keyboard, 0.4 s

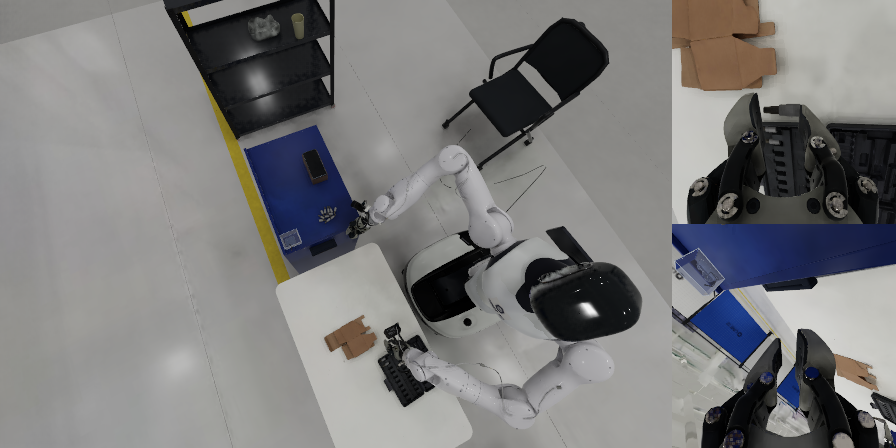R 64 1322 375, -66 71 -27, 75 63 -20, 13. L 246 1419 -116, -38 89 27, 88 25 41, 31. Camera 1531, 0 95 30, 100 0 0

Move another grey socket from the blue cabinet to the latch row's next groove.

R> a25 f2 w26 k1 e13 l10 x1 L> d3 f16 s42 k6 q4 l3 x10
